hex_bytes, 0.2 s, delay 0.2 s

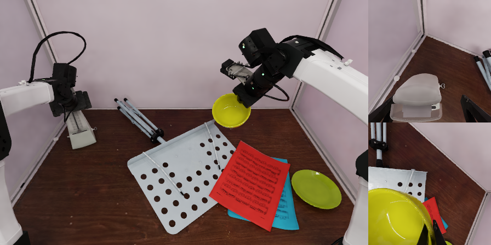R 179 369 563, -15 81 56, 77 -26 58, 6. L -440 489 695, -31 70 64, 90 -1 44, 86. Camera 661, 0 63 77, 100 0 0

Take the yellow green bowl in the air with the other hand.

800800800800800800FFF80B7FC7D9800800800158
